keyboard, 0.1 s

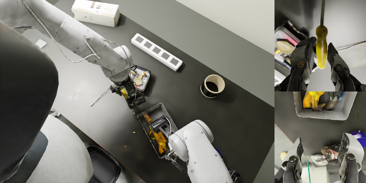R 148 833 81, 0 100 0, 83 0 55, 65. L -60 863 323, 5 100 -6, -88 2 -48, 18. Camera 961, 0 94 35, 100 0 0

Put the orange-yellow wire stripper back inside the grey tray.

R> d7 r6 s7 z4 L> d11 f1 s6 x18
